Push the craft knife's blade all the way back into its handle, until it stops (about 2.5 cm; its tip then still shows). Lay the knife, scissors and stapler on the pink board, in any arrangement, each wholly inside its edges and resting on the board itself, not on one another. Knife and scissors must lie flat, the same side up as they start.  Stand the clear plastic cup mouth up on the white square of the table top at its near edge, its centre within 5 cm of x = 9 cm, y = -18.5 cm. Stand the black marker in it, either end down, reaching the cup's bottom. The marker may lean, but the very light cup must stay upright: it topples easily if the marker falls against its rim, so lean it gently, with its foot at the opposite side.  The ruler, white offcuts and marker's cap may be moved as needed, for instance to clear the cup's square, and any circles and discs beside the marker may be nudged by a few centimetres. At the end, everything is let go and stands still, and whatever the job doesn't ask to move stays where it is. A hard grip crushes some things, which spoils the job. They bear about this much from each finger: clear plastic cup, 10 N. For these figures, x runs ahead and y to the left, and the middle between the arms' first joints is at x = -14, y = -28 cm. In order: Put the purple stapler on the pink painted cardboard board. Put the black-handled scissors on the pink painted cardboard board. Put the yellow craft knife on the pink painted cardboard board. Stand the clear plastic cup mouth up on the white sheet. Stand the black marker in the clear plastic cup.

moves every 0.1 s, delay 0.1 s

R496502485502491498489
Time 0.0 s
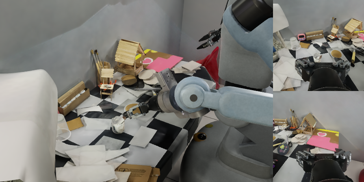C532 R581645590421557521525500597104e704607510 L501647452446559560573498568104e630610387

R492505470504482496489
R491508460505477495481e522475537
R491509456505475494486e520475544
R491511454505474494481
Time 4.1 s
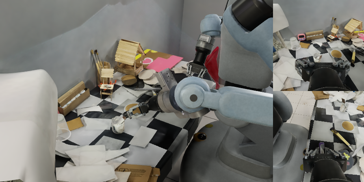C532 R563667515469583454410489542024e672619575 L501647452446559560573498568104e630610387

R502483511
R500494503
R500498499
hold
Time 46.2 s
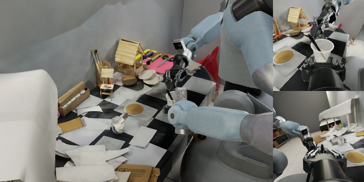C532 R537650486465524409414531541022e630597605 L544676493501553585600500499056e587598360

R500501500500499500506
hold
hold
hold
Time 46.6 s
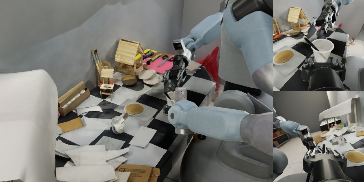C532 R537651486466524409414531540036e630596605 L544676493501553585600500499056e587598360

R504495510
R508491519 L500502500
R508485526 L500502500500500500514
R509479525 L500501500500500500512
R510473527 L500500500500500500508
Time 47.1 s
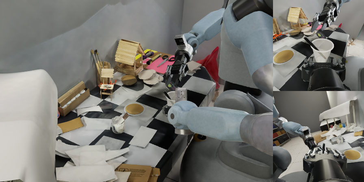C532 R540647494466524409414531540036e636591607 L544677493501553585600500499062e587598360

R511469528
R509472524e526483503 L500494490
R507477519e522488501 L500487481
R505487509 L500484475
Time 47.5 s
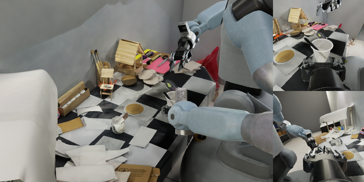C532 R544636505466524409414531540036e645584609 L544675491501553585600500499067e588595359

R502495502 L501483474
R501498499 L501481468
L501478464
L500480466
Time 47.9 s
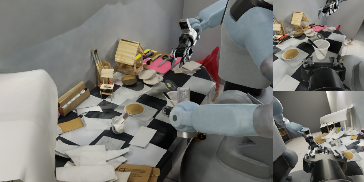C532 R545634507466524409414530540036e647582610 L544667479501552585600500499067e591582354

L500483471
L500491484
L500498495
hold
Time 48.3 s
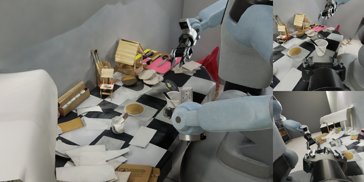C532 R545634507466524409414531540036e647582610 L544662470501553585600500499067e596572352

hold
hold
hold
hold
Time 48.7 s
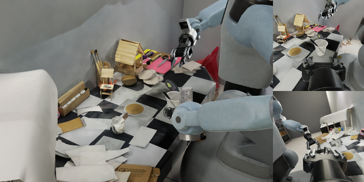C532 R545634507466524409414531540036e647582610 L544662470501553585600500499067e596572352

hold
hold
hold
hold
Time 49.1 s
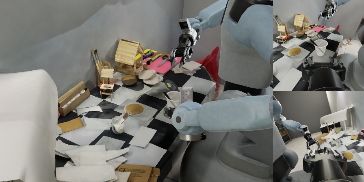C532 R545634507466524409414531540036e647582610 L544662470501553585600500499067e596572352

hold
hold
hold
hold
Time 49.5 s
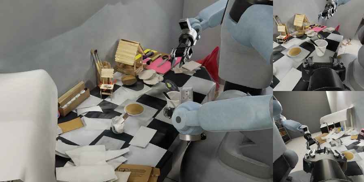C532 R545634507466524409414531540036e647582610 L544662470501553585600500499067e596572352

done
